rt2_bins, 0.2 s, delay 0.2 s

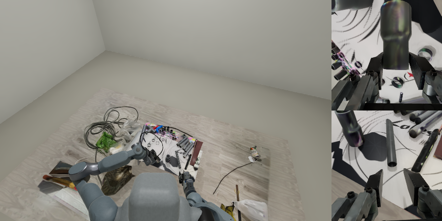R 352 -184 52, 81 13 -58, 16 -99 0, 31. L 475 41 79, 37 -29 -88, -44 78 -45, 34. Camera -88 -18 1243, 68 -3 -74, 0 -100 3

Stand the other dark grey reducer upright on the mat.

0 128 128 128 128 128 128 180 135 126 134 155 90 97 255
